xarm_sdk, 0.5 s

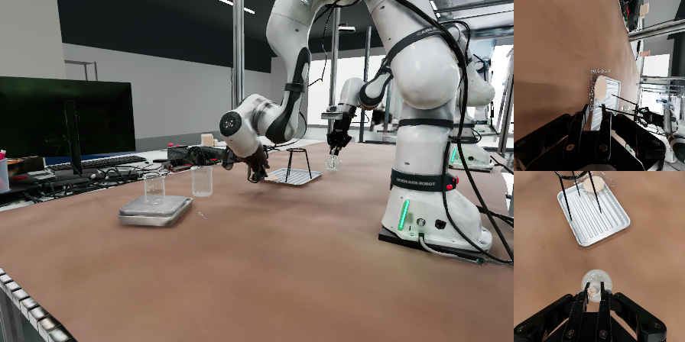R 450 -49 89, 9 31 -95, 94 -35 -2, 24. L 522 405 69, 23 -81 -54, 16 -52 84, 30. Camera -121 1322 310, 58 -78 -21, -80 -60 0
right.set_servo_cartesian([449.5, -48.6, 88.6, -178.8, -18.8, 69.3])
right.set_gripper_position(231)
left.set_servo_cartesian([522.3, 405.4, 69.1, 122.8, 0.6, 16.4])
left.set_gripper_position(291)

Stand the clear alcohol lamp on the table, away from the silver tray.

right.set_servo_cartesian([451.6, -45.3, 90.3, -179.6, -19.9, 71.0])
right.set_gripper_position(0)
left.set_servo_cartesian([535.0, 402.2, 65.5, 121.9, 0.2, 17.5])
left.set_gripper_position(285)
